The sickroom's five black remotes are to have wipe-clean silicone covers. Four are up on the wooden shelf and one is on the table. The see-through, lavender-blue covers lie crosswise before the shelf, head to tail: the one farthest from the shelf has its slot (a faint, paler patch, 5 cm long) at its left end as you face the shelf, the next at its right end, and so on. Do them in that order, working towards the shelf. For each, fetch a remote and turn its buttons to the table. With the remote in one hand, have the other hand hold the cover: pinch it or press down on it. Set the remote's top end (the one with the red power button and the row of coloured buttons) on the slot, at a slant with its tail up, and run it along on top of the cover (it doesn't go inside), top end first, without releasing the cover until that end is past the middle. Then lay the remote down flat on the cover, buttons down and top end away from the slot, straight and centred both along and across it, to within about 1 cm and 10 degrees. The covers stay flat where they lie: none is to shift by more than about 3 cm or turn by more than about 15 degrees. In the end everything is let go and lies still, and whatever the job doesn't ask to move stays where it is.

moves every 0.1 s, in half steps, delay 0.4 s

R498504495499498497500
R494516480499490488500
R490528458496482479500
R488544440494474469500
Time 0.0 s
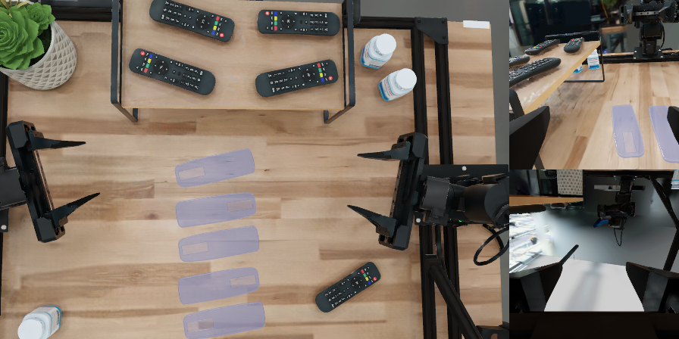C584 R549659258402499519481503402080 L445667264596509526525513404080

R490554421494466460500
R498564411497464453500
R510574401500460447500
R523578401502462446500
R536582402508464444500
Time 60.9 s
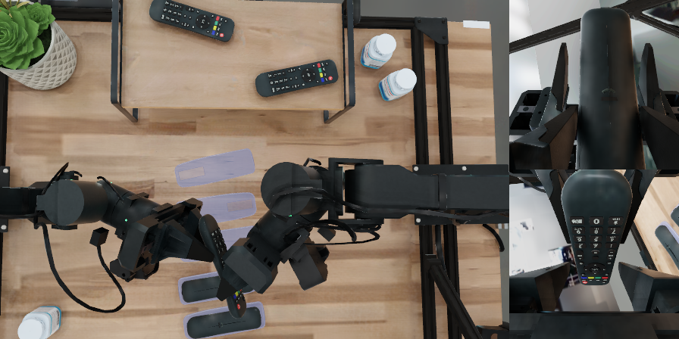C584 R500645219441536428534592518061 L496641232589477462532593519042

R512500512 L487516501487492509490
R508504510497506497500 L486514502487490509490
R510510511494508495500 L484518502483488512490
R512512512490510493500 L484522502478486514490
R509514513491512491500 L484522502478486514490
R509518509492512490500 L483524499477486516490
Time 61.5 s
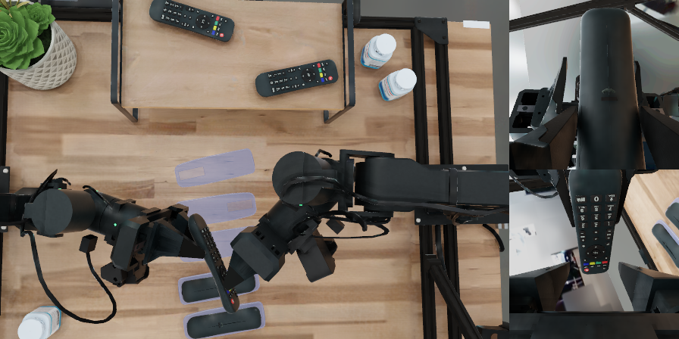C584 R502645222439536430537592515061 L492645233593480470524596511042

R508520510490514489500 L483522499477486516490
R507524508487516490500 L485526500475484517490
R507522508487516490500 L485524500475484517490
R507526508488518488500 L486526498475484517490
R506526505488518488500 L487526499475484517490
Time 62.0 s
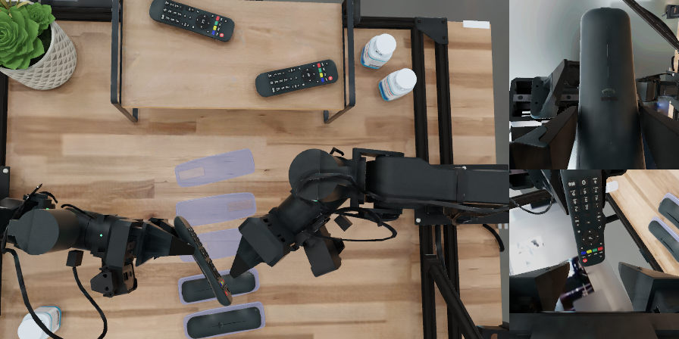C584 R505648224435535433545589504061 L488650233598489485511599497042

R506528505488516488500 L486524496475484517490
R506528507486516487500 L488524497477484516490
R506528505486518487460 L488524497477486516490
R505528504486518487460 L488522497477486516490
R503528503488518488461 L488522497477484516490
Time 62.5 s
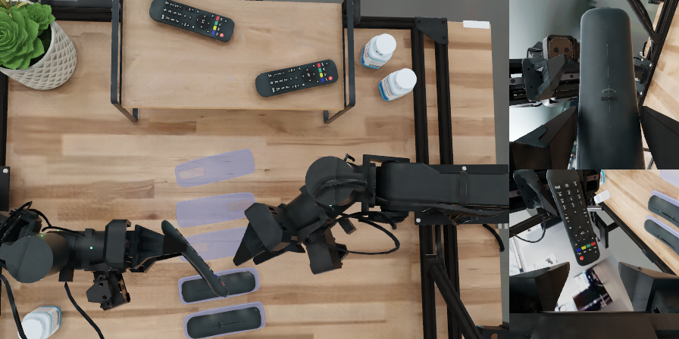C584 R507654226429535439552584487061 L484656232600502501498597478042

R505528504488516488481 L489522495477484516490
R505526504487516490493 L489522495477486516490
R505528504487518490500 L489520495478486514490
R503528503488518488500 L491520496478486514490
R504528502488516488500 L491520496478486514490
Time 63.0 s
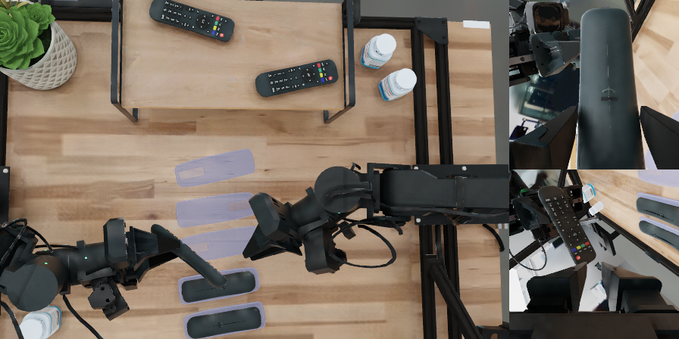C584 R508662227423537447558575468011 L481663232597519515489590457042

R502528501488516488500 L490520493478486514490
R501530503486518487500 L490520493478486514490
R504530502486516487500 L492520494480486515490
R503528503487516490500 L492520494480488515490
R504528502487516490500 L492520494481488513490
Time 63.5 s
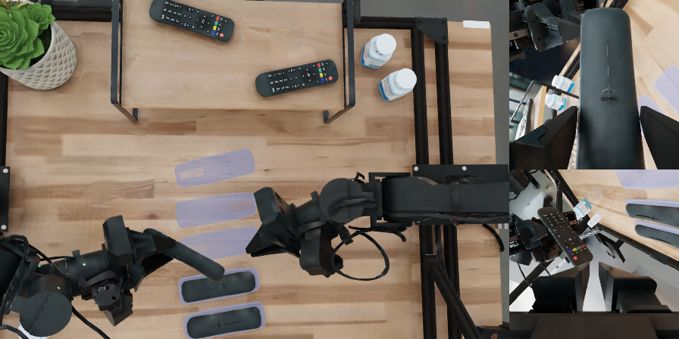C584 R509668228420539455559565452010 L478668231591535522484579440042

R504530502488518488500 L492520494481488513490
R502530501488516488500 L492520494481488513490
R502530501488514488500 L492518494480486515490
R502530501488516488500 L492520494480486515490
R502530501490516489500 L492518494481488513490
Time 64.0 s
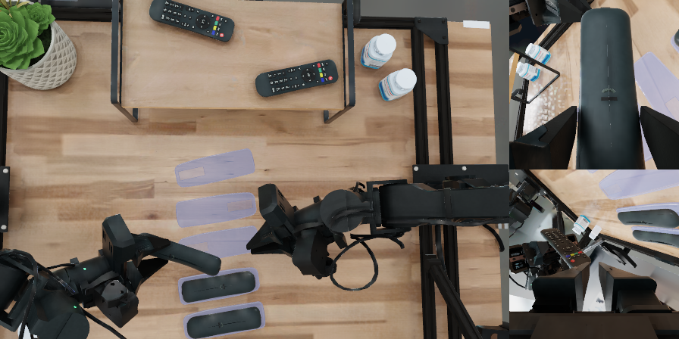C584 R509674228418542461557554438010 L475672230584548526484567427042

R502530501490516489500 L491520491483488514490
R502530501487516490500 L493518492483488514490
R504530502487516490500 L492520494481488513490
R504530502490514489500 L492522494481488513490
R502528501490514489500 L493518492482488511490
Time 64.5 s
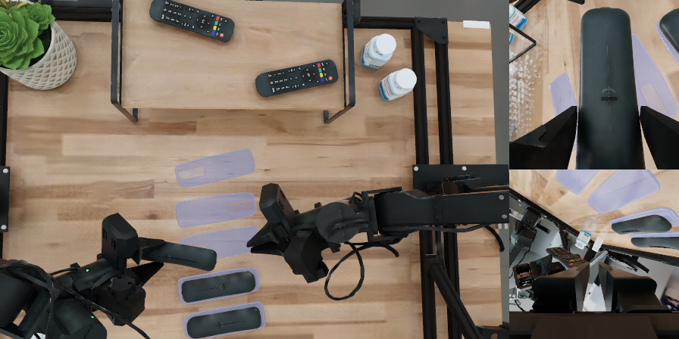C584 R509681228417546469552542425010 L473677229574562526486552416042

R503530499488516488500 L492520494483488512490
R502530501487516490500 L492518494483488512490
R502530501489514491500 L493518492483490514490
R502528501489514491500 L493516492481490513490
R503530499490514489500 L494520493482488511490
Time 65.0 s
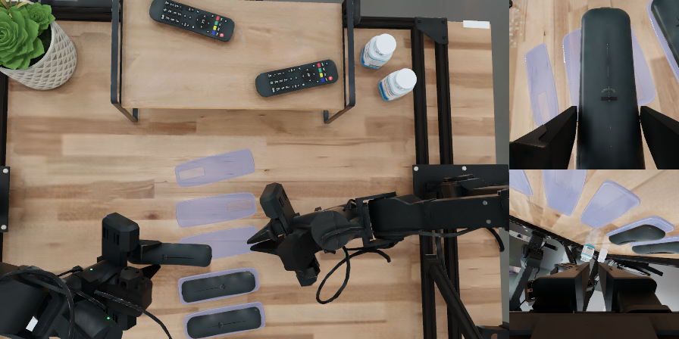C584 R510689229418551474545529415010 L471682228563574524491537408042

R502528501490516489500 L492520494483488512490
R502526501491514491500 L494518493484490510490
R499516502494508495500 L495510496490494508490
R500516500495506496500 L497510497490494507490
R500520500494508493500 L497510497490494507490
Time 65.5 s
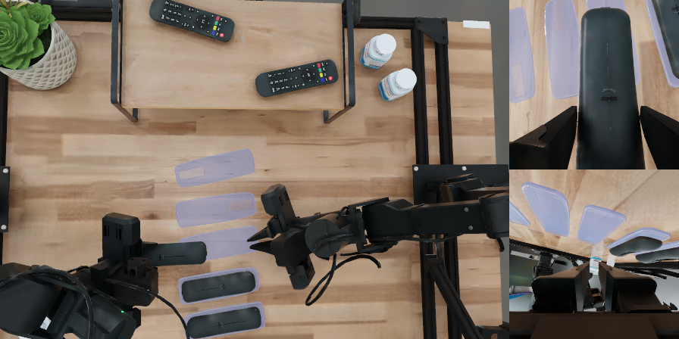C584 R510696229420557480534516407010 L468687226551584518499521402042

R501520498494508495500 L495512496490492507490
R500516500494508495500 L495510496490494507490
R502516501495508496500 L497510497490494507490
R500514500495506496500 L497510497493496506490
R500514500495504496500 L497510497494496504490
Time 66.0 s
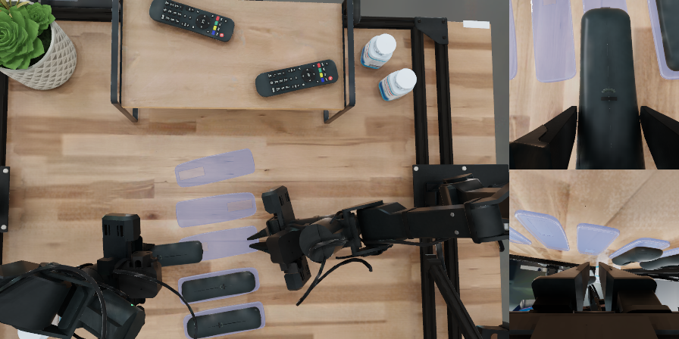C584 R511701229421559483528509404010 L467690225545588514504513401042

R500512500495504496500 L497508497494496504490
R500510500497504497500 L496510498493496506490
R500508500496504498500 L497506497494496504490
R500508500496504498500 L497506497496496505490
R500512500497506497500 L499506497497496503490
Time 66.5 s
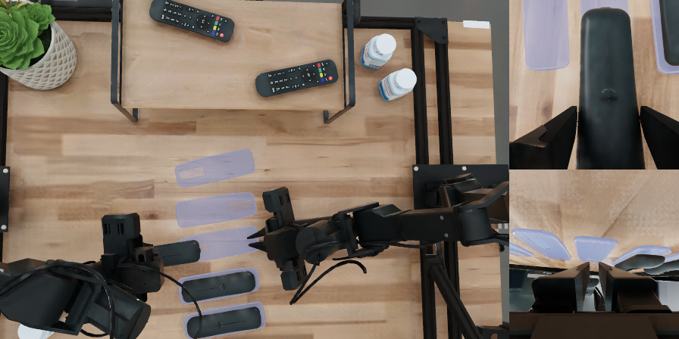C584 R511705229423562485522504403010 L466693225540591509508507401042

R500510500 L499506497495498502490
R500508500497504497500 L498508499494498504490
R499510502 L496508498496498505490
R500510500498504499500 L497508497497496503490
R500510500498502499500 L499506497497496503490
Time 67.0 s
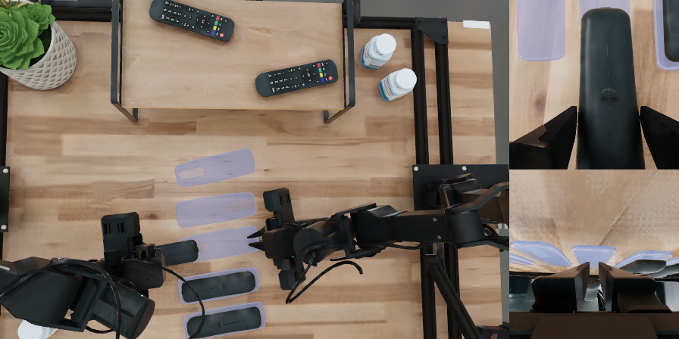C584 R511707229424563486519501402010 L465694224537593507511503401042

R502510501497502497500 L499508497496496505490
R500506500 L501504498
R500504500
R502506501
R502506501
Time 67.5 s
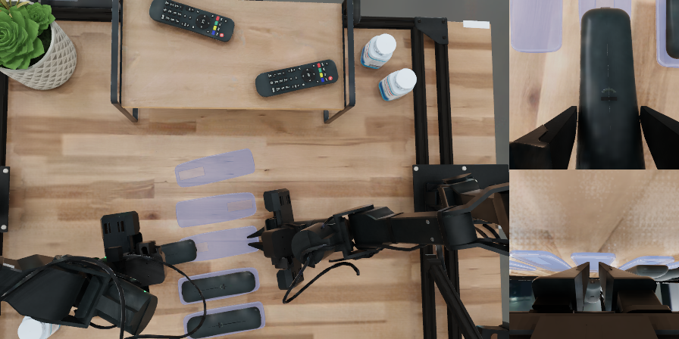C584 R511709229424564486517499401010 L464696224533594505514500401042

hold
R502504501
R502504501
hold
R502504501
L500506500
R503506499 L501512498499502502490
R502504501 L502516501
R504504502 L504516502
R502504501 L506514501499502502490
R502504501 L508512501
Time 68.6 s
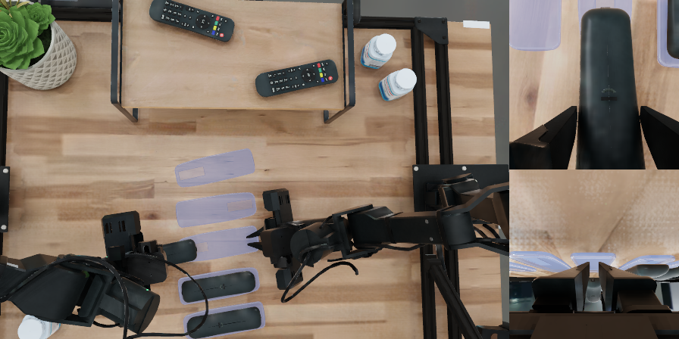C584 R510709229424564486516498401010 L465697224533594504515499401042

R502504501 L514506502501502503490
R502504501 L518504504
L524500506500500504490
L526500505
L526500505498500505490
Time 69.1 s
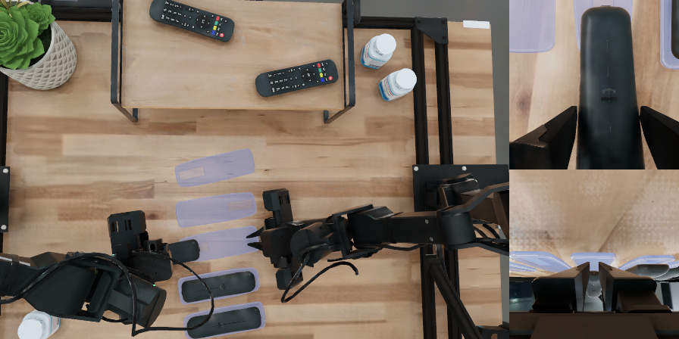C584 R510709229424564486516498401010 L466700224532595503514499401042

L524500504
R503504499 L525500507500500504490
R503504499 L526502505502500505490
R503504499 L528500506
L526500505500500504490
